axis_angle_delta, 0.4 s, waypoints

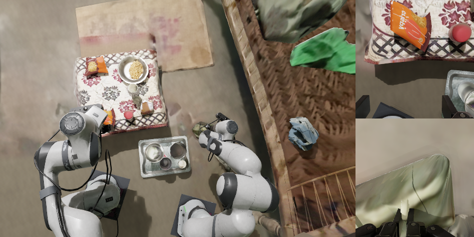R 505 -262 56, 1 0 -100, -29 -96 0, 10. L 287 345 401, -1 0 -100, 48 -88 0, 88. Camera 289 115 1386, 17 -10 -98, 28 -95 15

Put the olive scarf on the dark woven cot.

right position: -0.1 -0.2 6.0; rotation: -0.34 0.89 0.29 0.2; gripper: 0.0
left position: 0.0 0.0 0.0; rotation: 0.03 0.96 0.28 0.1
